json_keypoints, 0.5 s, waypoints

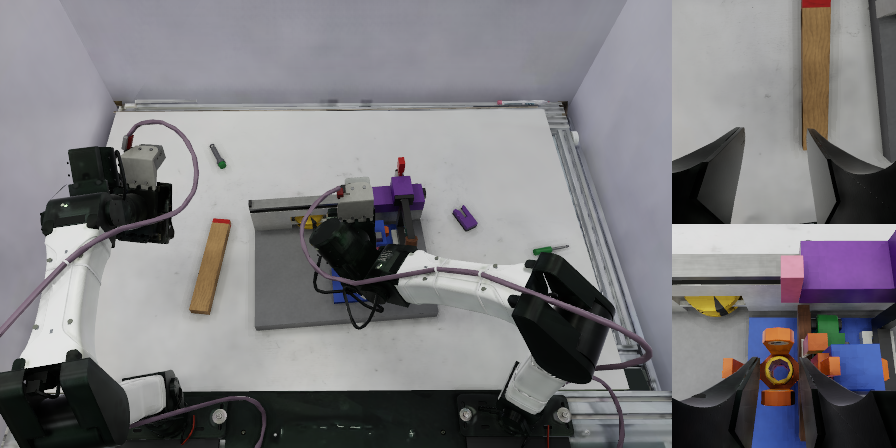R 312 -17 131, 88 6 -47, 7 -100 0, 30. L 291 331 186, 58 -10 -81, -14 -99 2, 48. Camera -168 9 954, 52 0 -86, -1 -100 0
{"right": {"points": [206.1, -23.6, 187.4, 310.4, 8.1, 131.4, 313.8, -41.6, 131.6]}, "left": {"points": [221.2, 342.6, 282.4, 286.4, 297.2, 186.2, 295.8, 364.7, 184.9]}}

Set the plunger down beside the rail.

{"right": {"points": [188.1, -26.0, 196.8, 292.3, 5.7, 140.8, 295.7, -43.8, 141.0]}, "left": {"points": [303.2, 317.2, 274.3, 377.1, 288.2, 178.2, 373.0, 354.8, 178.2]}}
